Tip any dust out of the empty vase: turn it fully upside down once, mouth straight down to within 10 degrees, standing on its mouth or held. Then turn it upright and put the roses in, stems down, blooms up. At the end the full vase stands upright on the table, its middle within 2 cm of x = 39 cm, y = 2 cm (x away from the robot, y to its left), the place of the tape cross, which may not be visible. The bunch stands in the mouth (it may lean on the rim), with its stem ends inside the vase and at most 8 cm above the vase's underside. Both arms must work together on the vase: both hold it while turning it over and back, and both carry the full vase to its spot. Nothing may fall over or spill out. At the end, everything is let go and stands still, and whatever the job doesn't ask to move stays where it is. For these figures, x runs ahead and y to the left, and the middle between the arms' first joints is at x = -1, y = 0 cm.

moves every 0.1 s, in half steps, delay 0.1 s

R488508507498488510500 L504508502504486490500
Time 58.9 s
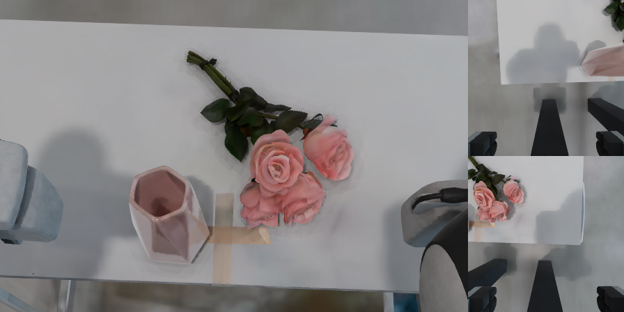C570 R562651285501600499600499500079e561565171 L440655287497600495600502493078e435564176

R473516513493476520500 L510514504507474482500
R461524520491464530500 L514522505509462472500
R457530526490460534500 L514530501508456468500
R457532528490458536500 L514534497508454466500
R456532530492458536500 L514536497506454466500
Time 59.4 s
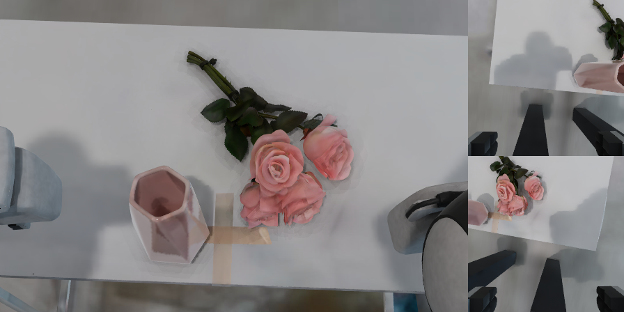C570 R557653286489599495598512515078e564563175 L442656289510600500599490509078e434564176

R456532532494458538500 L516534497504454466500
R456532532496458538500 L518534497502454464500
R458530534498458538500 L520532497500454464500
R458532532500458538500 L522532499498454462500
R458530532502460538500 L522534499496456462500
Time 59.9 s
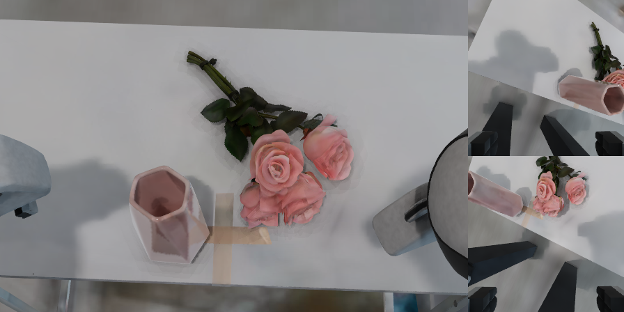C570 R548658290467593486584536541078e569560189 L445661290532594509587467537078e432564177

R456532532502460540500 L522534501494456462500
R456530530504460540500 L522536501492458462500
R456530530504460540500 L520536503490458461500
R459530528506462540500 L520536503488460461500
R459530528508462542500 L520536503486462461500
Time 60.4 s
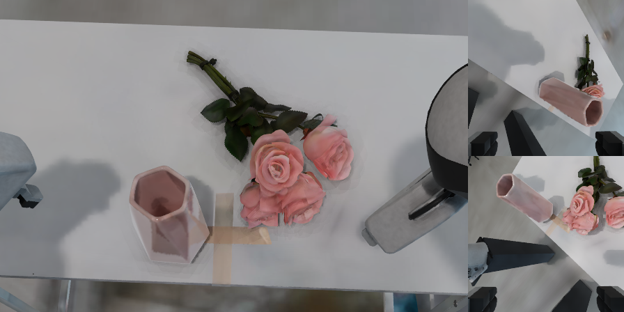C570 R540663295449584480561552560078e568558202 L448665291551584518564449558078e428563179

R458530530510464543500 L520536503486462461500e484486547
R458530530510464545500 L518536505484464461500e485486551
R458530530512466545500 L516538505484468461500
R458530530514468545500 L514538505484470459500
R458532532516470545500 L516538503482472459500
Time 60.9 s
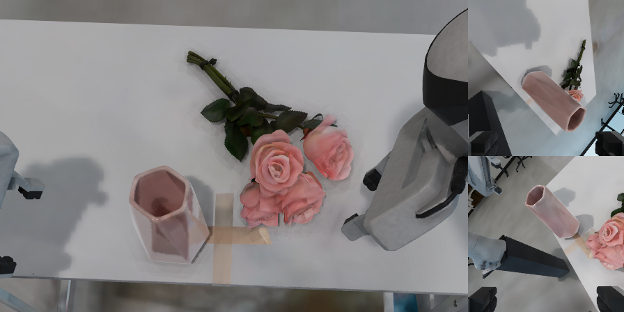C570 R532668298433569473531559575078e565559217 L451669292567570525533442575078e424562186

R458532532518470545500 L518536503482474457500
R458532532518472545500 L518534505480476455500
R458534532520474545500 L518532507480478455500
R460534532520476547500 L515532511478478455500
R460534532522478547500 L513530515478480455500
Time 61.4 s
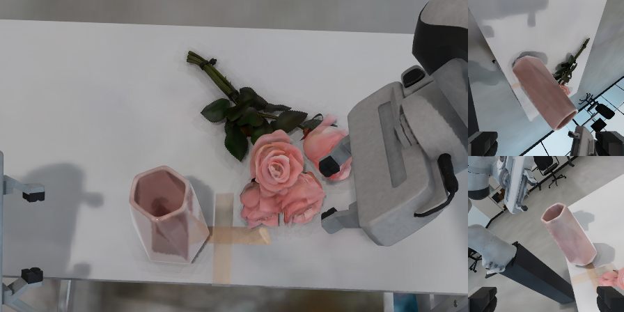C570 R524672302421552469502554584078e559563231 L454673292580552530503447585078e422560197

R460534532522478547500 L513532517476482455500
R462534532524480549500 L511534519476482457500
R462534532524482549500 L511536519476484457500
R462534532524486551500 L511538519476486457500
R462534532526488551500 L511540517474488457500
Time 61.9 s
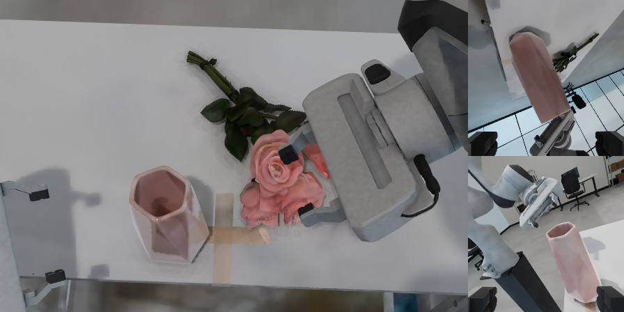C570 R516677307413533465478538590078e554570245 L457676293589531534478463590078e425559213

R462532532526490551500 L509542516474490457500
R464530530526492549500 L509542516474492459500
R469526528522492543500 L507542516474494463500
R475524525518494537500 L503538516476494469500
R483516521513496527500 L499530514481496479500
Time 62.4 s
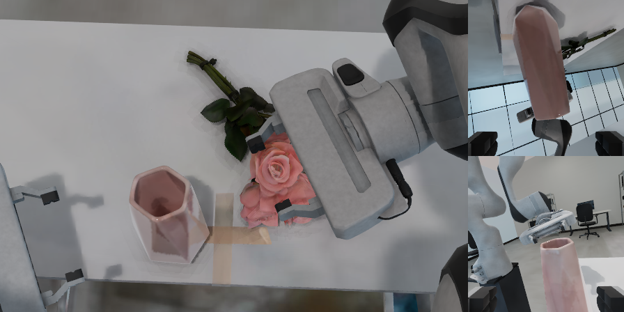C570 R509682310408515463465517592078e553578257 L459680294592513536466482592078e431562233

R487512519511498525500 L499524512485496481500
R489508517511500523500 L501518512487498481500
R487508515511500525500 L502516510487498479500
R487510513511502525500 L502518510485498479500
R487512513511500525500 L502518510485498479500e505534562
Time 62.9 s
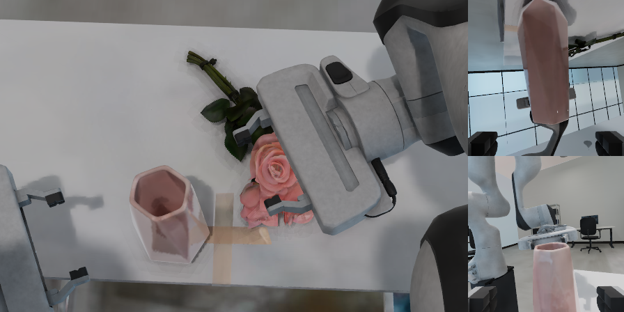C570 R507683312408508462463508593078e552583262 L460682295593506536465491593078e434566244

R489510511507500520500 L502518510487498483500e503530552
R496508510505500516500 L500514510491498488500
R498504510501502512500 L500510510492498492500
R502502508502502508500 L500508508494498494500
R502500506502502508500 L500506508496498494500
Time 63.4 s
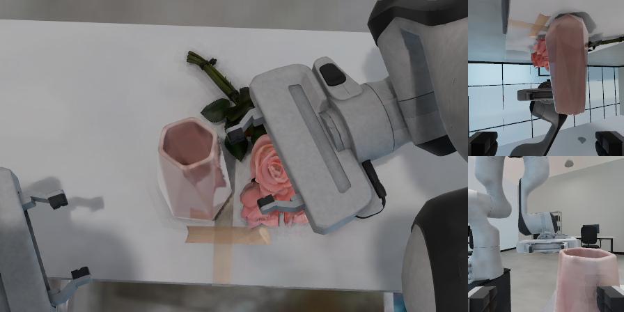C570 R505685313408503462462502593078e552586265 L460684295593502536464497593078e435569249

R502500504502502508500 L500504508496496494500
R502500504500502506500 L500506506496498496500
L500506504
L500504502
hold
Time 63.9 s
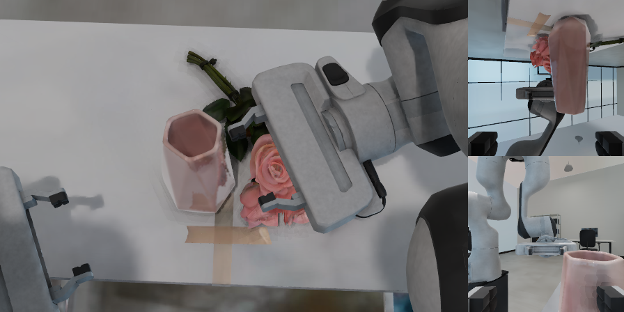C570 R505684314407500463463501593078e553587266 L460684296593501537463500593078e435570251

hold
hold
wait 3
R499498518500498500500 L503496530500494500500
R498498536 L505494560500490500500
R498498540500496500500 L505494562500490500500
